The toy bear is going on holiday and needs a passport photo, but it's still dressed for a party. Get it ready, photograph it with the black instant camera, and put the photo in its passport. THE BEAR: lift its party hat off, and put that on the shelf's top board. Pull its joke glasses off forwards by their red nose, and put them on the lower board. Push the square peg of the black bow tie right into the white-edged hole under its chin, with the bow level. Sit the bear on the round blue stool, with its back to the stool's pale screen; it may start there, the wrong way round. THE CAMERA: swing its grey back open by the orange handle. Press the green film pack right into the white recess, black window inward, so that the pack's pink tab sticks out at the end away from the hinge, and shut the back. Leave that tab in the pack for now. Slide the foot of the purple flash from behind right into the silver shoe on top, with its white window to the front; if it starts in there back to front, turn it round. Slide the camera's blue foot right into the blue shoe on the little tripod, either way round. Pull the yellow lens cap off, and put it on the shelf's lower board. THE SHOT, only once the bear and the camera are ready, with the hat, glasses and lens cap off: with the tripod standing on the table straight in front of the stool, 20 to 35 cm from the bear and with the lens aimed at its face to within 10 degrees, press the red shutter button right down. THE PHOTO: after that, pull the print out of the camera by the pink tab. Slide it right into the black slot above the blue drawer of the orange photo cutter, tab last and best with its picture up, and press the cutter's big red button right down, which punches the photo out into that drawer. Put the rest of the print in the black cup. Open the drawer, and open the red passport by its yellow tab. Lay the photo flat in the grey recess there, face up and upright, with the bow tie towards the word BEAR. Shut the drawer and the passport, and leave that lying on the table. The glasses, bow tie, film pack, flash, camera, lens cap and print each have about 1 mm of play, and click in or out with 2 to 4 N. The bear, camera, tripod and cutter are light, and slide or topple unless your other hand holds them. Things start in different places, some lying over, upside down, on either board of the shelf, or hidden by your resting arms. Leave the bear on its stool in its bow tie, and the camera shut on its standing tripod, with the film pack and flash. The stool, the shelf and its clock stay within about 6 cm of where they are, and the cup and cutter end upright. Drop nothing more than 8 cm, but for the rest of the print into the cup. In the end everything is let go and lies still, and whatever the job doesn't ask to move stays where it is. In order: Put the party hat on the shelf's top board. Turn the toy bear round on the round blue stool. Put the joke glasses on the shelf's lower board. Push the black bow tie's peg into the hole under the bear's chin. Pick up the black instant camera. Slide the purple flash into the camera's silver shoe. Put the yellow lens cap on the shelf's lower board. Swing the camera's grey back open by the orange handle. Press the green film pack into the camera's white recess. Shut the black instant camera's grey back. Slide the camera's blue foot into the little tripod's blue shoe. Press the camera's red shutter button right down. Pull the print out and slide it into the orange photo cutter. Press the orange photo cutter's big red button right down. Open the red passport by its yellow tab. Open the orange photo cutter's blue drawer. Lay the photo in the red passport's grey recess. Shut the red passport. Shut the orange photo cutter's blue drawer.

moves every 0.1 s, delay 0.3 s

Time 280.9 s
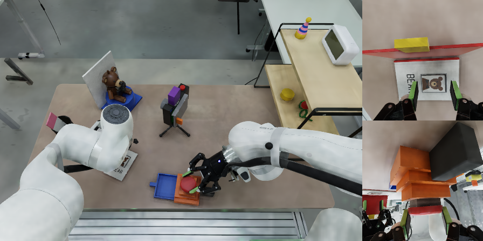C557 R505698309424557470537500407056e611584258 L441708341481598507542501591056e424591234

hold
hold
hold
hold
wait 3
L492479503499500498500
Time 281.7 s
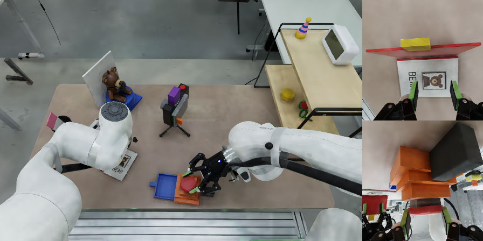C557 R505698309424557470537500407056e611584258 L441707341481598507542502591056e423591231

L485459505497500495500
L475450505495500492500
L473459504495500491500
L469485506496500490500
L470501507496500489500
L474511506496500490500
